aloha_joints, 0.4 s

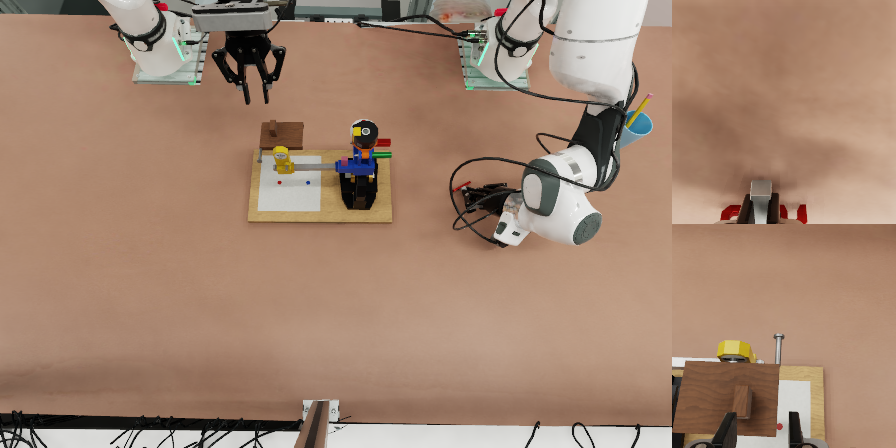R joints 7 -25 46 -143 -14 147 61, 368 -138 329, 56 4 -83, 5 -100 -2, 35. L joints -30 39 25 -113 -39 107 -9, 432 387 19, -54 -31 -78, 48 -88 2, 12. Camera 840 27 936, -32 0 -95, -1 100 0
[-0.517, 0.679, 0.431, -1.967, -0.673, 1.861, -0.162, 0.13, 0.118, -0.431, 0.803, -2.490, -0.244, 2.572, 1.062, 0.40]

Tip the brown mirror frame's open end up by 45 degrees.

[-0.517, 0.679, 0.431, -1.967, -0.673, 1.861, -0.162, 0.00, 0.052, -0.394, 0.889, -2.455, -0.302, 2.566, 1.158, 0.40]
